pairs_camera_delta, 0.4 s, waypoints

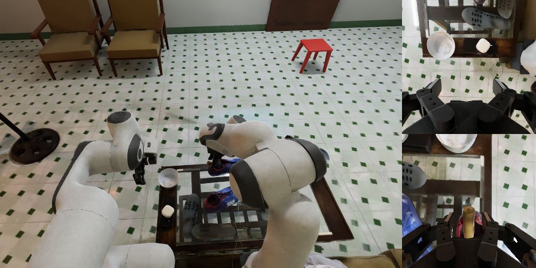R 56 149 1105, -34 64 69, -10 -76 65, 47. L -234 162 864, 2 65 76, 6 76 -65, 85. Camera 1061, -2 -65 -76

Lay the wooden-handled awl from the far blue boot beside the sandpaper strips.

R: position x=-2 y=+2 z=+5 rotation rx=+0.2 ry=+0.1 rz=+0.0 grip=+1
